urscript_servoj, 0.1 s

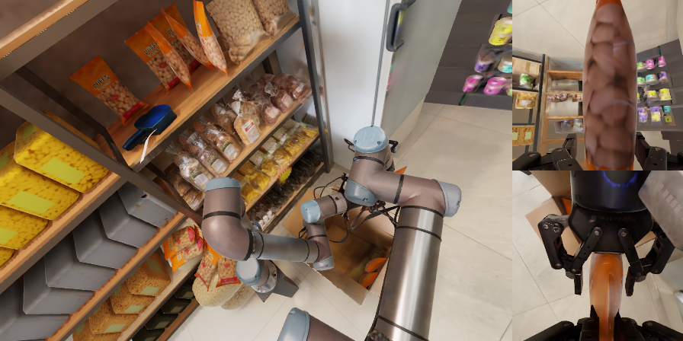R joints 109 -75 73 -100 -101 42, 588 36 1041, 27 -13 -96, 39 92 -1, 15. L joints 51 -81 132 -213 -76 -3, 583 39 985, 87 -41 -28, 43 90 1, 64. Camera 158 -98 1805, 18 60 -78, 69 -64 -34
servoj([1.9110, -1.3112, 1.2731, -1.7421, -1.7693, 0.7312]) # right
rq_move(212) # right
servoj([0.8891, -1.4174, 2.3000, -3.7246, -1.3328, -0.0471]) # left
rq_move(69) # left

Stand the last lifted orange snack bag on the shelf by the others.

rq_move(213) # right
servoj([0.8895, -1.4161, 2.2989, -3.7251, -1.3334, -0.0463]) # left
rq_move(79) # left
